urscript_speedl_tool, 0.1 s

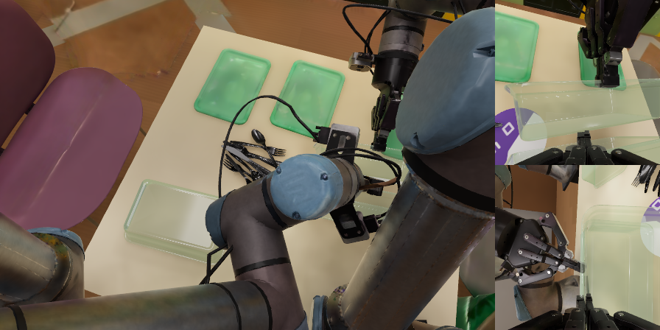R 260 584 315, -20 44 -88, 10 90 43, 3. L 210 610 254, 47 80 36, 86 -33 -39, 0. Camera 769, 0 91 42, 100 0 0

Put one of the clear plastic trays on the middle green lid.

speedl(in_tool([0.003, -0.037, -0.009, -0.46, 0.00, 0.00]), a=5) # right
rq_move(255) # right
speedl(in_tool([0.001, 0.000, -0.058, 0.00, 0.00, 0.00]), a=5) # left
rq_move(166) # left
